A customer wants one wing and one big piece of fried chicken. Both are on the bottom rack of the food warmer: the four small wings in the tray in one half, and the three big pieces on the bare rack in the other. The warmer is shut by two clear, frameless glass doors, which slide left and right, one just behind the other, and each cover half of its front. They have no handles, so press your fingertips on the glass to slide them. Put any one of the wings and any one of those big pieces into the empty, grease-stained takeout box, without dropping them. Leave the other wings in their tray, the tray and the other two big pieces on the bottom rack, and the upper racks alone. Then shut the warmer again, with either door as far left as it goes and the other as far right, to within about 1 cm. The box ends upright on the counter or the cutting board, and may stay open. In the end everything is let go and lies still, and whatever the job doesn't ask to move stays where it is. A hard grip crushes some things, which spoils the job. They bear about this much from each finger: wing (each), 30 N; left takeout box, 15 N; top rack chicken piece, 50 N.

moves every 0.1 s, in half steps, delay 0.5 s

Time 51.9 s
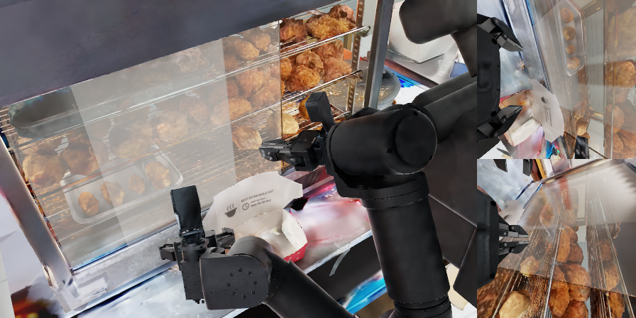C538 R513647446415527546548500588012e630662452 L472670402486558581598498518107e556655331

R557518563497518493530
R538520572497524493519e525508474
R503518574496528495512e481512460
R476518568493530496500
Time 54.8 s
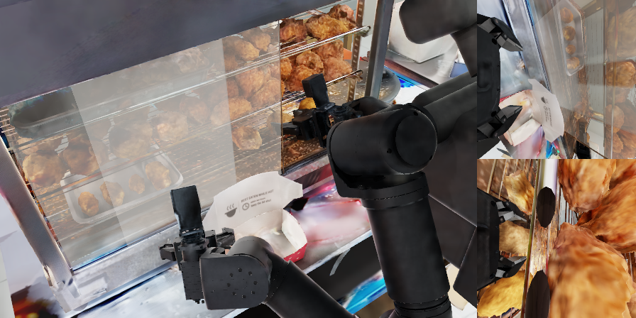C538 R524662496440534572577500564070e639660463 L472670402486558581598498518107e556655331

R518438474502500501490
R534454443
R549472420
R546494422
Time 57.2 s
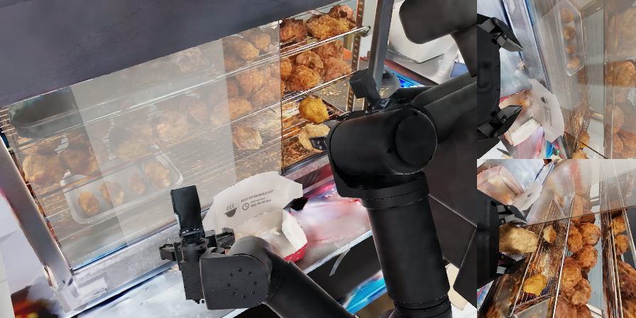C538 R543650453422548541547500588067e645664453 L472670402486558581598498518107e556655331

R431568427497470479490e426458563
R448586462502480482490
R456594490505490486490
R470602501502496487490
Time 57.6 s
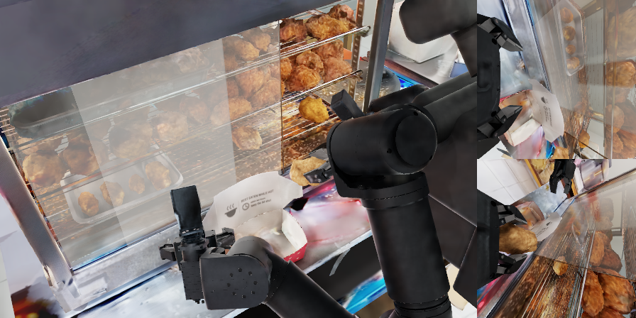C538 R530661433424563516521500598067e632662452 L472670402486558581598498518107e556655331

R476598503501498488490e489488519
R487584505501500491490e492490519
R496572509503500492490
R501556506502500494490
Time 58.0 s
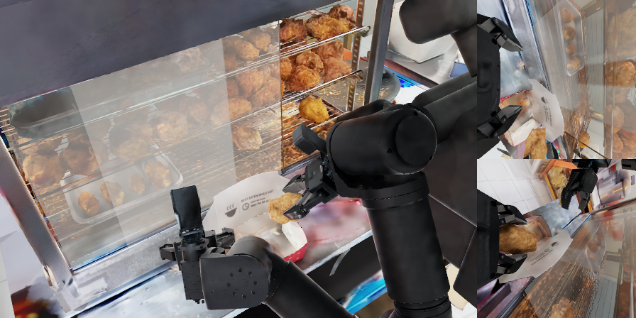C538 R519677423430571504507501600067e621657458 L472670402486558581598498518107e556655331

R502544504
R503524502
R505512503
R503506502
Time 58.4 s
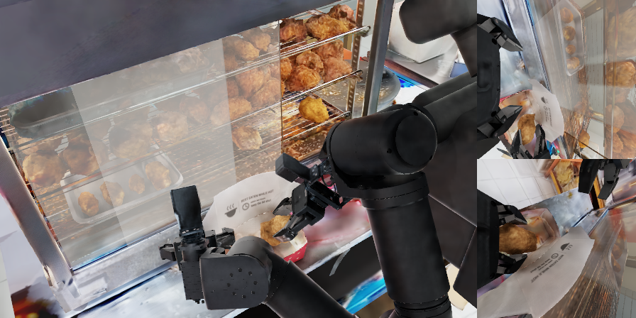C538 R515693423434575503506501600067e619656460 L472670402486558581598498518107e556655331

R503506502
R503506502
R503506502
R502504501
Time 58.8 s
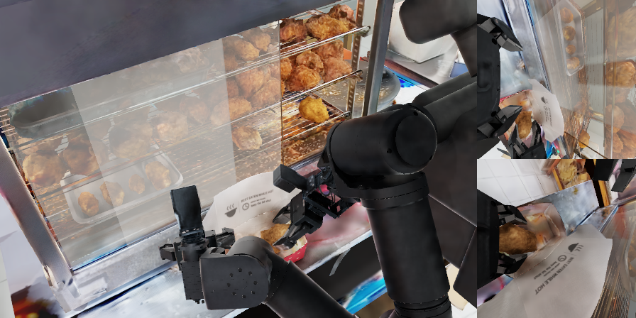C538 R515698424435576504506500600067e620656460 L472670402486558581598498518107e556655331

hold
hold
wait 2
R500500500499500497518
R500500500499500497518
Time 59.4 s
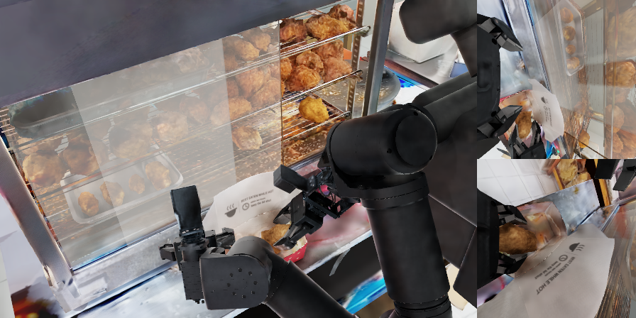C538 R515698424435576504506500600067e620656460 L472670402486558581598498518107e556655331

R497496501500500500514
hold
R504480501e498490518
R509464501501500503500e501490523
R514430507503500509500
R524406507500500510500
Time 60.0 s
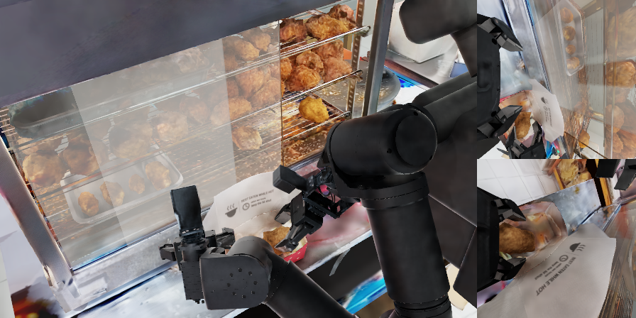C538 R515699424436577504506500600083e619655460 L472670402486558581598498518107e556655331

R526392518501506520483
R529392529503514528483
R534406532504520529466
R532412534503522531475
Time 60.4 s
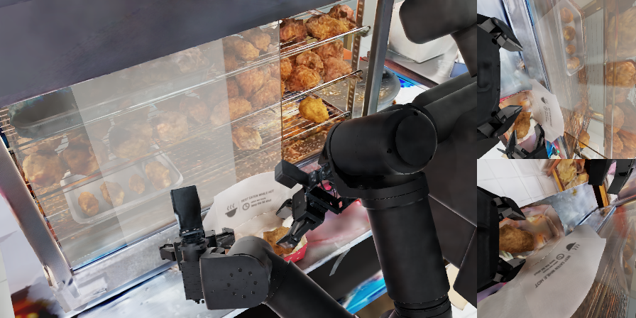C538 R517691424434575504506500600084e620655463 L472670402486558581598498518107e556655331

R527418535505522532463
R521420536508524532475
R485432536509530533469
R451442540511534534480
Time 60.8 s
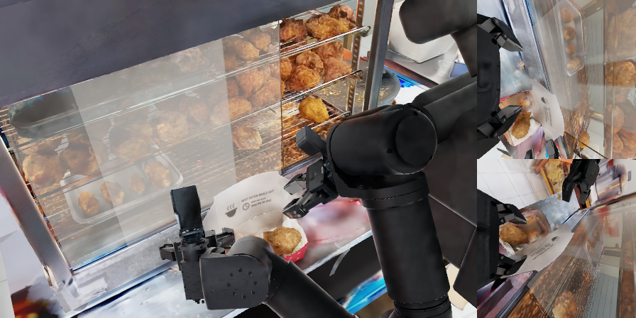C538 R522669429423562513515499599061e627656465 L472670402486558581598498518107e556655331

R450466524509526523480
R459482514507518512490e468506466
R477494506504510505500e482506476
R492502497
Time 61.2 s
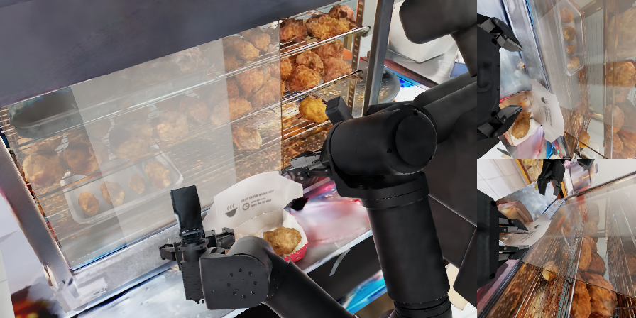C538 R524652438414540532535500594019e632658464 L472670402486558581598498518107e556655331

R499504497
hold
hold
hold
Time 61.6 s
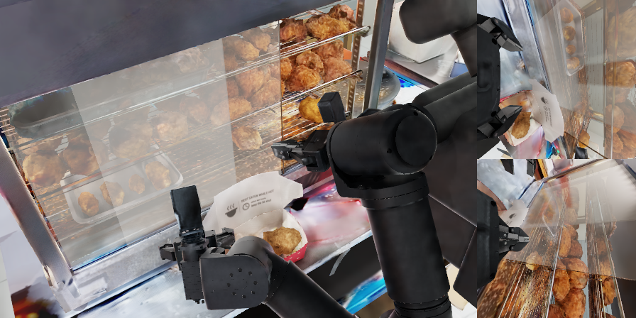C538 R515646443416527547549500587000e628659460 L472670402486558581598498518107e556655331

hold
R495500511500502500500
R488500521501506503500
R484498528502506504500
R482498526
R487496523
R492496516
R493498514
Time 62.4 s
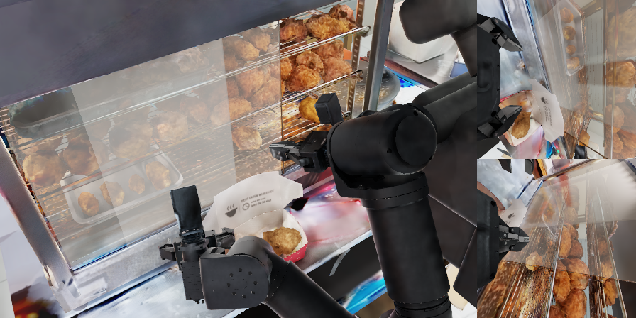C538 R514647444417527549550500586000e627659459 L472670402486558581598498518107e556655331

R490498518
R491498520
R490498525
R499496530502508501500
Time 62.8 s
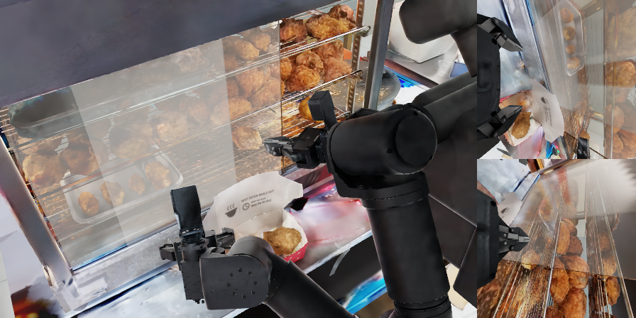C538 R512647448417526549551500586000e626658460 L472670402486558581598498518107e556655331

R509496537502512501500
R528498548502520501500
R543498558503524499500
R557498565503524499500
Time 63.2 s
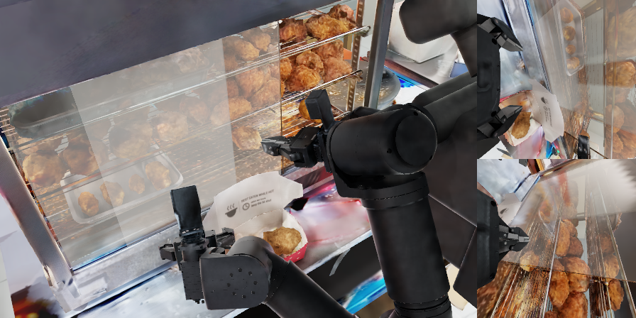C538 R510647448416527547549501587000e626658461 L472670402486558581598498518107e556655331

R565498571504522501500
R572498575504516501500
R572498575504512501500e581508509
R574498577504510501500e586506505
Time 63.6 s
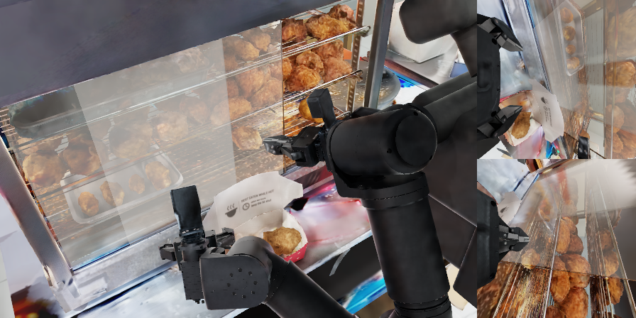C538 R514647450419527552554501584000e629658461 L472670402486558581598498518107e556655331

R575498578502512501500
R577498579504510501500
R575498578506510499500
R577498579506512499500e591480509
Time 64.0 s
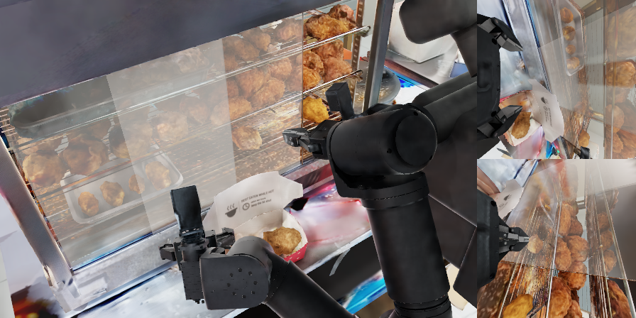C538 R526647458421527555558501582000e640659463 L472670402486558581598498518107e556655331

R575498578506510499500e594476504
R579498580507512500500
R579498580507512500500
R577498579508510498500
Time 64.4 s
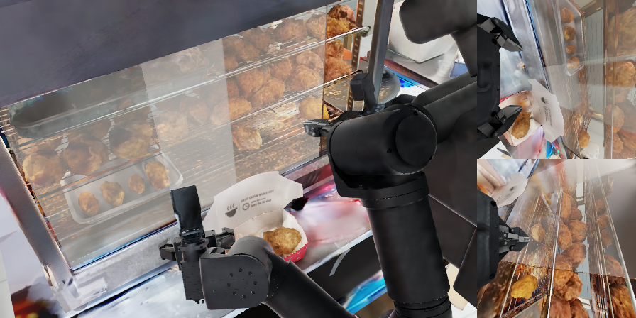C538 R540647466421527555558502581000e656658465 L472670402486558581598498518107e556655331

R575498578507510497500
R567498572507510497500
R558498568508510498500
R541498557508510498500
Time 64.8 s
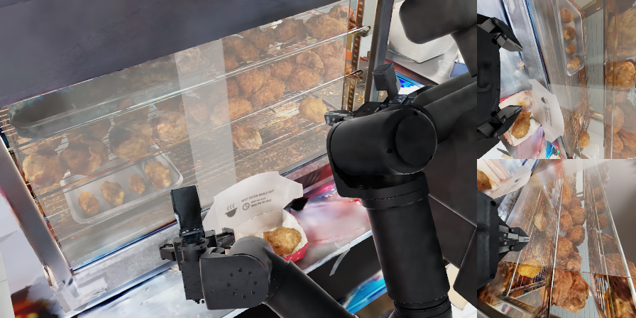C538 R553647474421527555558504581000e674652467 L472670402486558581598498518107e556655331

R528498548508508498500
R528498519508508498500
R535498495508508498500
R524498490503504499500
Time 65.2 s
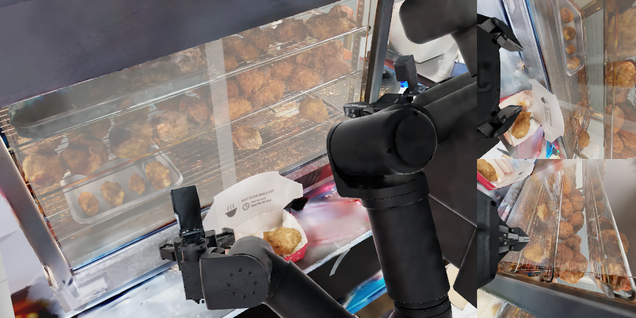C538 R565647481422528556559504581000e690641469 L472670402486558581598498518107e556655331

R506504487
Re502504494
hold
hold
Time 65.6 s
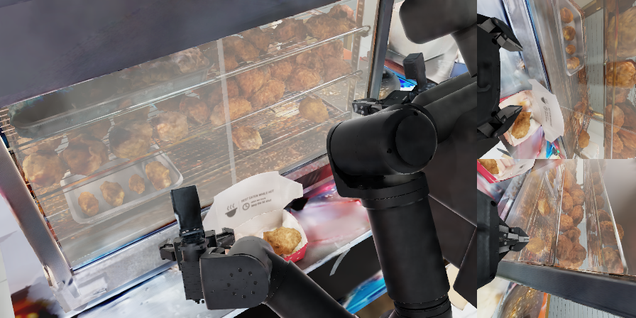C538 R571646484424525561563500578000e696635469 L472670402486558581598498518107e556655331

hold
hold
hold
R508500498500500500515 L485492497504496501487
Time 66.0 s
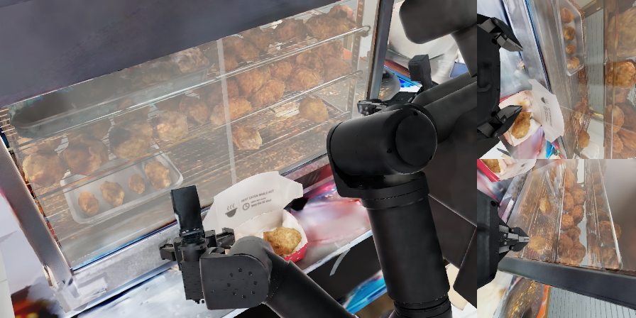C538 R572647483424527560562500578000e697634468 L472670402486558581598498518107e556655331

R515502496499498497515 L470482494506492502487
R522506493498496496531 L451470491509486504469e477502499
R523506491498496496523 L440462488514484505477e471500500
R526508491497498493533 L435462482513482506464
R524508492496498495523 L434460484514482507476
R524506492498496496533 L436458488514482507464
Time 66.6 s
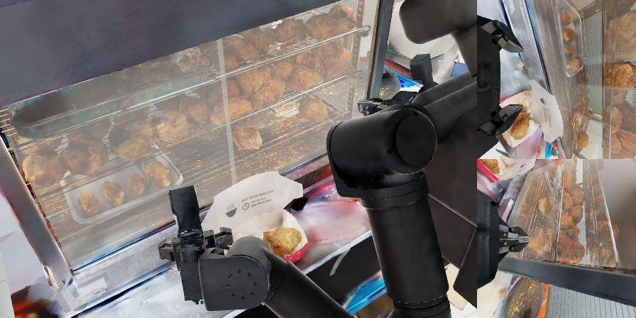C538 R573647482424527559561500579011e699632468 L470669402484556581598498520096e555656332

R524508492499496494522 L434458487514482507476e467504509
R524508492499496494532 L425454493516480508464e459504514
R523506491496496495522 L417452494518478510476
R523508491496496495530 L422452508519482511480
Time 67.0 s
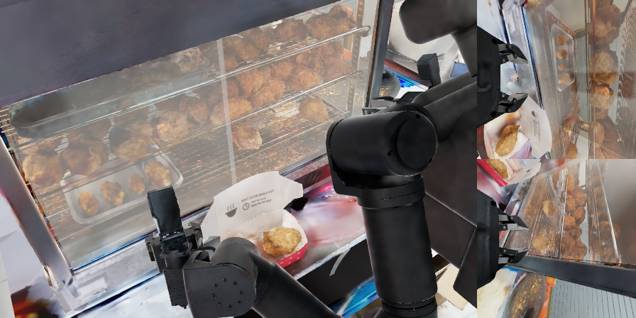C538 R578647481423529557560501580050e703625469 L458661399473547584595499532055e549657334

R520506492498496496519 L426456513519484511491
R513506495501498496512 L448472520513490506491
R507506497 L468484526508496503500e476498508
R503504499 L483494522e485494494
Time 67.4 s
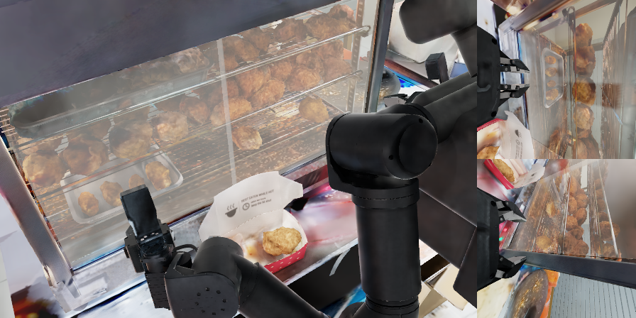C538 R582648479423532554558501582087e706616471 L443653397458536583589500545014e543659338

L491500513
L495502514
L496500517
L498500518
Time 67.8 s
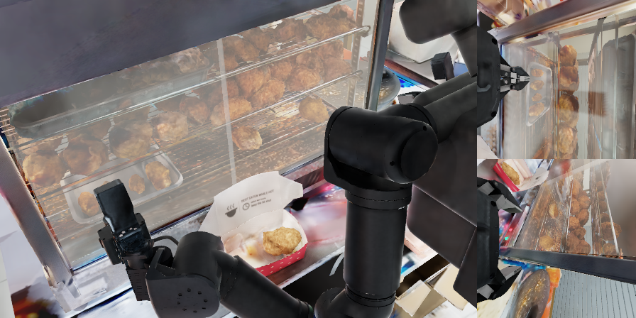C538 R584649478422534553556500583106e708610472 L432647401450526582585500552000e536661344

R500500500 L500500500
hold
L498500492
L497502493
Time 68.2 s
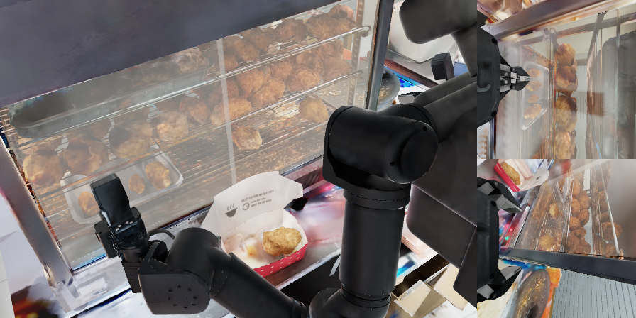C538 R585649478422534553556500583106e708610472 L430647403450526582585500552000e534660344

L496502495
L500500500
hold
hold
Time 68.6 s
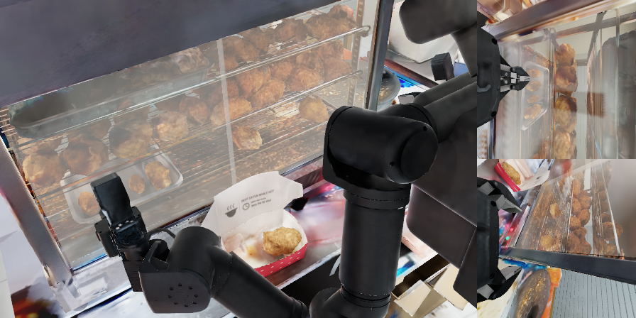C538 R585649478422534553556500583106e708610472 L431647403450526583586500552000e534660344

L501498503
L501498506
L500498507
L500498510
L500496510
L502496511e498494489
L503496514e497494486
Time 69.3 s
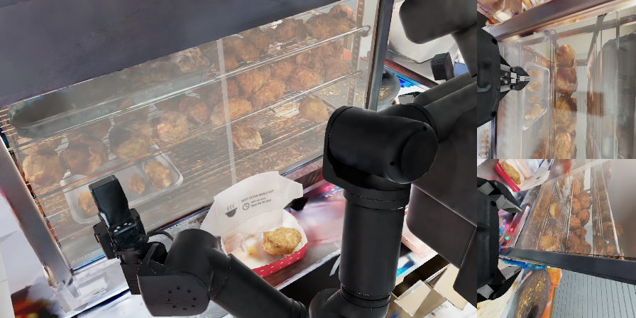C538 R585649478422534553556500583106e708610472 L430647402450526583585500552000e534660344

L502496518
L502496518
L500496517
L500496517
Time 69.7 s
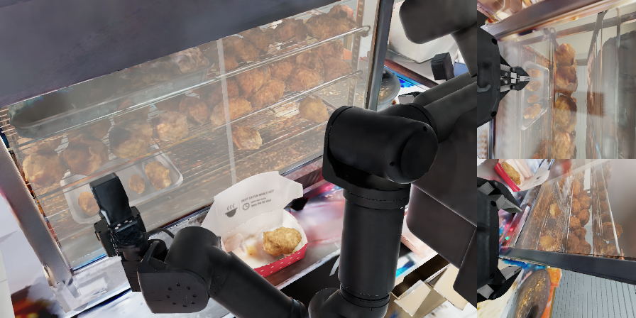C538 R585649478422534553556500583106e708610472 L430646403449526582585499553000e534660344

L502496518
L502496518
L500496517
L500496517
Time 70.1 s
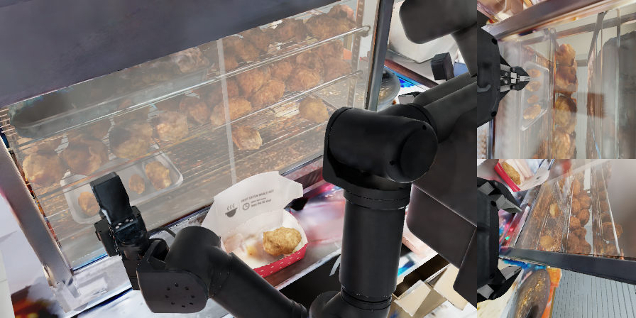C538 R585649478422534553556500583106e708610472 L430646403449527582585500553000e534660342

L502496518
L502496518
L500496517
L500496517
L502496518
L502496518
L508496520
L515496525
L533496537
L551496546
L568496556502506501500
L577496562e546504493
L583496566503506499500e545500487
L587496568503508499500
L587496568503510499500
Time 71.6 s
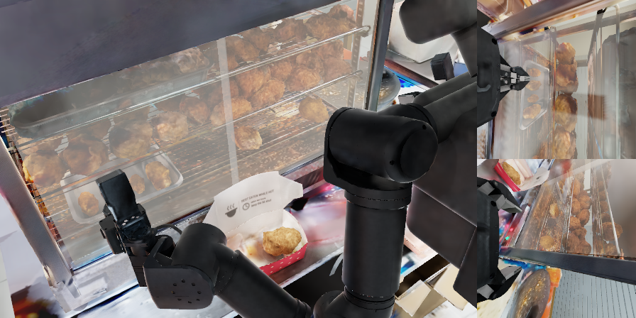C538 R585649478422534553556500583106e708610472 L434646405447527581584500555000e538660342

L585496567503508499500
L583496566503506499500e538490483
L586496566504508498500e534486472
L588496567503510499500
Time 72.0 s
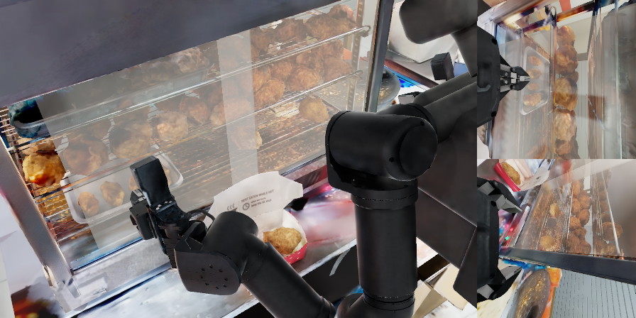C538 R585649478422534553556500583106e708610472 L447646413446527580583501556000e547661341

L586496566503508499500
L573496559504506498500
L565496554506506499500e505484472
L500500500500500500500
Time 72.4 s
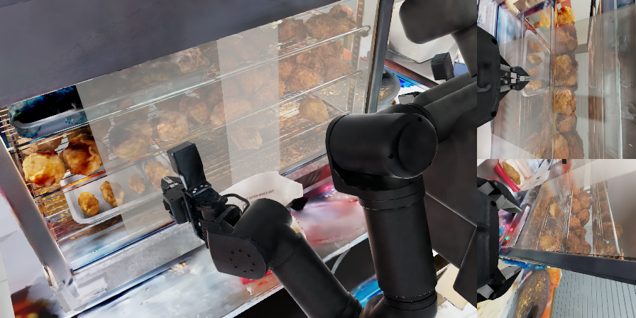C538 R585649478422534553556500583106e708610472 L461646422446528580583502556000e556660340

L500500500500500500500
L494502508
L493500503
L494500498
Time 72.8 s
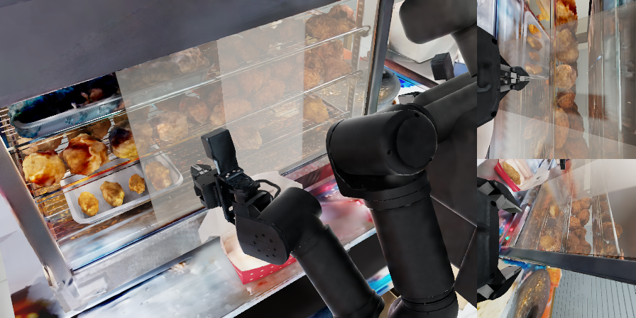C538 R585649478422534553556500583106e708610472 L473645429445526580583502556000e562658338

hold
hold
L503500481
L507500461501502496500
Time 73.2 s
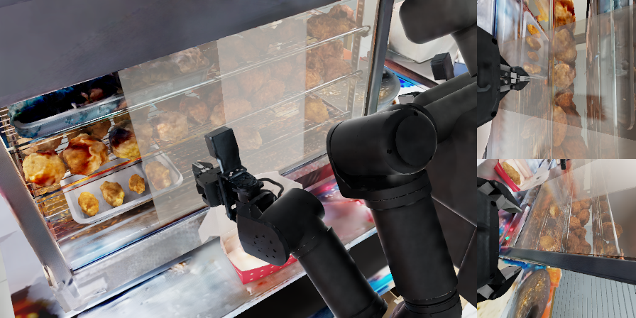C538 R585649478422534553556500583106e708610472 L472645429446526580583502556000e562657336

L478508444497502493514
L446510437495502497512e465476452
L407514427494502498528e429472445
L383520413491504499521
L379518415491504499530
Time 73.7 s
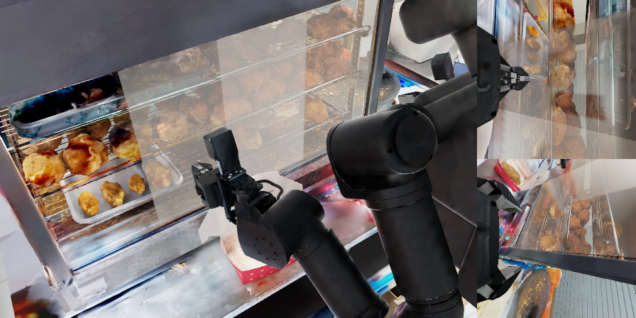C538 R585649478422534553556500583106e708610472 L474645426448526581584500554000e561656334

L385514424492504497520
L404512466494504498518
L420512501494502498509
L444512539497502498505
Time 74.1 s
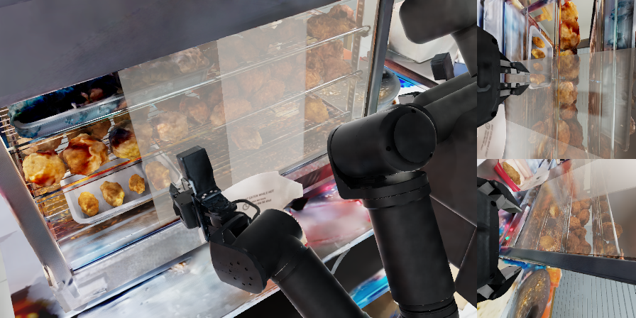C538 R585649478422534553556500583106e708610472 L459648412452530582586499550027e553652326

L455510556497500498500
L471508550
L481504535
L492504516
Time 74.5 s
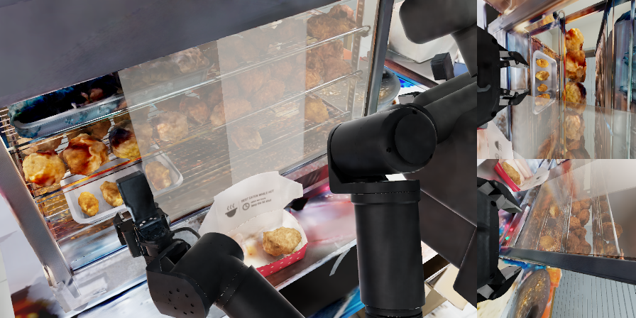C538 R585649478422534553556500583106e708610472 L439651404455535582588500548052e537648324

L497500505
hold
hold
L490506515
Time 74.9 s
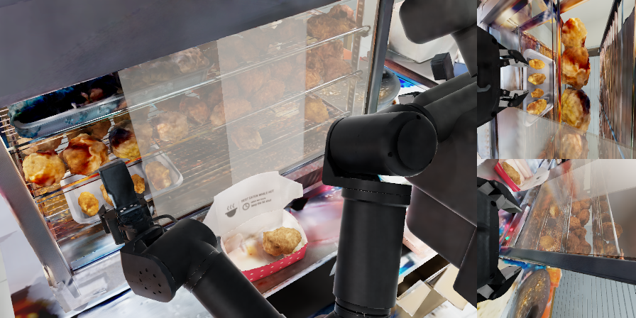C538 R585649478422534553556500583106e708610472 L432653413455537581588500548053e527648327

L483512529
L477518548
L471522557
L472522556
L476522546
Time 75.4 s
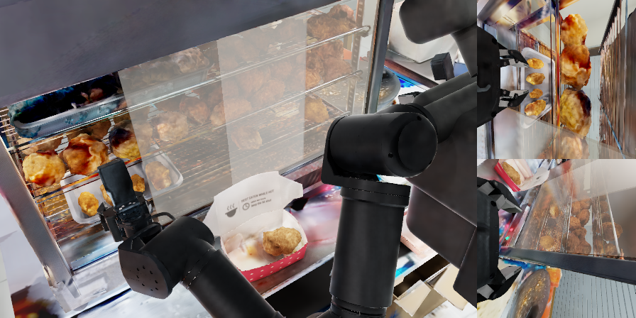C538 R585649478422534553556500583106e708610472 L431654415455537581588500548053e524649329

L480520540
L481520538
L484516530
L488514525
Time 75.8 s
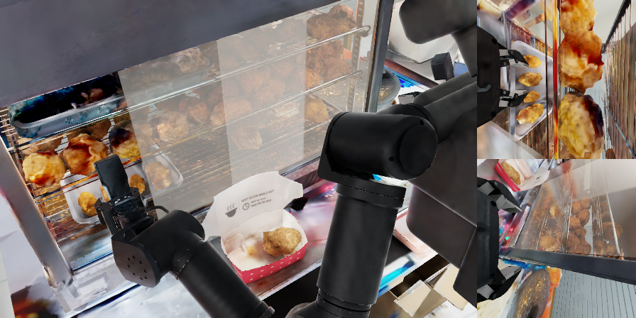C538 R585649478422534553556500583106e708610472 L426658424455537581588500548053e519649334

L493506514500500500493
L497500505500500500493
L498498499502500501486
L500500500500500500486
